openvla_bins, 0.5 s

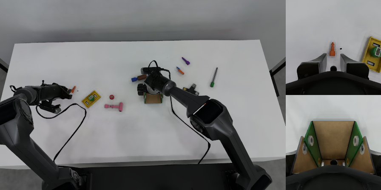R 49 -18 992, 3 18 98, -100 3 2, 90. L -366 -23 976, 22 -10 97, 92 36 -17, 26. Camera 954, -2 -38 -93

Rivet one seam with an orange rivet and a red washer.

127 123 107 128 128 126 255 126 133 139 127 128 129 69
